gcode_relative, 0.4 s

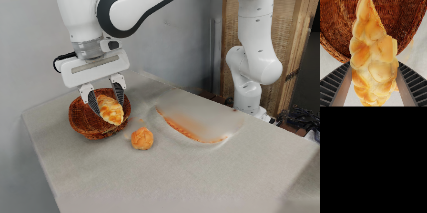R 556 -186 113, 0 -1 -100, -99 14 0, 68. Camera 744 398 473, -47 -70 -54, -77 62 -13

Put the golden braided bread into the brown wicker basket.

G91 G1 X-5.2 Y-95.9 Z-9.1 A0.0 B0.3 C0.8 S60.7
